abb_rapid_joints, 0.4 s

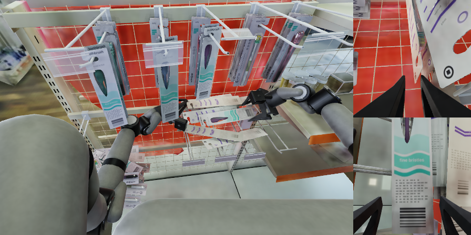R joints -13 42 -4 -93 -15 -20 -77, 561 -221 821, 18 58 -79, 91 21 36, 69. L joints -3 11 -5 -86 -84 -48 1, 600 30 833, 61 -78 -11, -6 9 -99, 19. Torso joints 707. Base. Camera 62 60 1305, 69 0 -72, 1 -100 0
T_ROB_R: MoveAbsJ [-12.8,42.2,-4.4,-92.9,-14.8,-19.7,-77.3], vmax, fine, tool0;
T_ROB_R: g_MoveTo 68.5;
T_ROB_L: MoveAbsJ [-3.4,11.5,-5.0,-86.4,-83.6,-47.5,1.1], vmax, fine, tool0;
T_ROB_L: g_MoveTo 19.0;
Set_torso [707.2];
Set_base [0.0,0.0,0.0];

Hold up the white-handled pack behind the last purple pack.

T_ROB_R: MoveAbsJ [-13.7,40.3,-4.9,-89.8,-16.6,-21.5,-76.6], vmax, fine, tool0;
T_ROB_R: g_MoveTo 70.1;
T_ROB_L: MoveAbsJ [-4.7,10.1,-5.5,-84.3,-84.9,-47.1,1.9], vmax, fine, tool0;
T_ROB_L: g_MoveTo 19.9;
Set_base [-0.2,0.0,0.0];
